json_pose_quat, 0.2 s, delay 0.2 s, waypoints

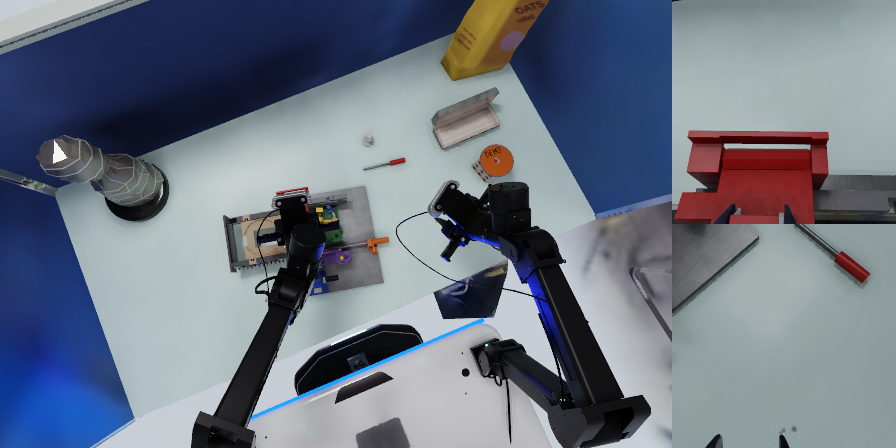R 337 -297 138, 48 29 -83, 53 -85 1, 24. L 470 -15 107, 77 -17 -62, -21 -98 1, 20. Camera 284 -35 968, 14 -6 -99, -37 -93 0
{"right": {"position": [0.337, -0.297, 0.138], "rotation": [0.076, -0.919, -0.263, -0.285], "gripper": 0.024}, "left": {"position": [0.470, -0.015, 0.107], "rotation": [0.048, 0.895, -0.093, 0.434], "gripper": 0.020}}

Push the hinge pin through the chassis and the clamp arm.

{"right": {"position": [0.376, -0.299, 0.122], "rotation": [0.104, -0.872, -0.366, -0.307]}, "left": {"position": [0.470, -0.014, 0.107], "rotation": [0.049, 0.895, -0.089, 0.433], "gripper": 0.000}}
